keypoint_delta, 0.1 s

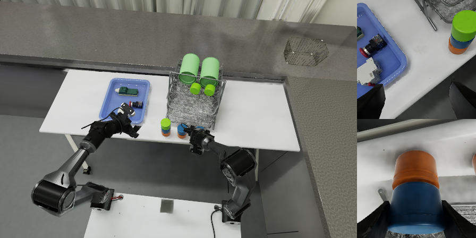R 135 941 493, 18 82 55, -95 0 31, 51. L -198 808 469, 30 77 57, 76 17 -62, 74. Camera 1011, 2 85 52, 100 -2 0

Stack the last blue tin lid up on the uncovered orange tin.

R500500500495501501506501498 L500500500503501497497499503
